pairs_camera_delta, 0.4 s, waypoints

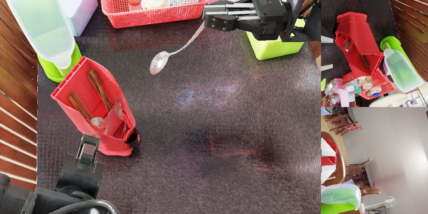R 93 -163 636, -100 4 -6, -7 -77 63, 14. L -118 69 575, -3 -43 90, 34 -85 -39, 34. Camera 888, 0 -40 -92

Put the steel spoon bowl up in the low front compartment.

R: position x=-14 y=+8 z=+8 rotation rx=-10.3 ry=-10.2 rz=+3.5 grip=-14 | L: position x=-6 y=-33 z=-6 rotation rx=+3.0 ry=+12.2 rz=-14.0 grip=+1
